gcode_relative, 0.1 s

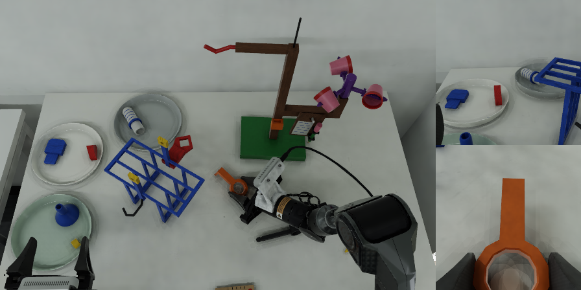R 375 -52 16, 57 69 -45, 78 -63 1, 44. L 185 298 199, 100 1 -8, 1 -100 -2, 89. Camera -12 5 912, 50 0 -87, 0 -100 0

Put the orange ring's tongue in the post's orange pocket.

T1 G91 G1 X0.2 Y-0.4 Z0.2 A-0.1 B-0.1 C0.1 S32.1
